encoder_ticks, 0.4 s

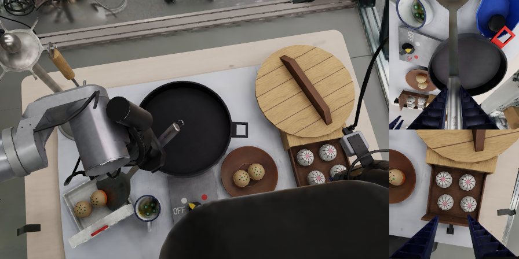R joints 8 -89 35 -135 -31 46 -36, 199 -337 141, 31 6 -95, 19 -98 0, 52. L joints -68 58 -71 -118 70 67 -100, 323 80 214, 8 -19 -98, 93 38 0, 22. Camera 140 26 967, 26 -4 -96, -16 -99 0
2141,1037,2450,515,1690,2566,1636,52,1278,2709,1242,707,2842,2806,908,22

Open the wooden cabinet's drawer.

2141,1037,2450,515,1690,2566,1636,53,1126,2567,1253,845,2942,2973,882,0
